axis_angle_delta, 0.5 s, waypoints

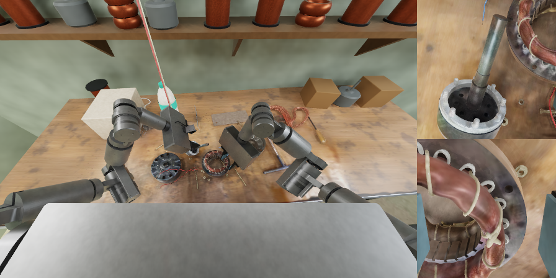R 337 -81 90, -10 23 -97, -83 -56 -5, 51. L 405 67 174, 26 -51 -82, -96 -24 -15, 62. Base. Head 0 54. Camera 77 1 633, 58 1 -82, 0 -100 -1

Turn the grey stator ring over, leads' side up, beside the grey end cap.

right position: -1.8 0.7 0.5; rotation: -0.54 -0.34 0.77 22.1; gripper: 5.1
left position: 0.0 0.0 0.0; gripper: 6.2
base: 0.0 0.0 0.0
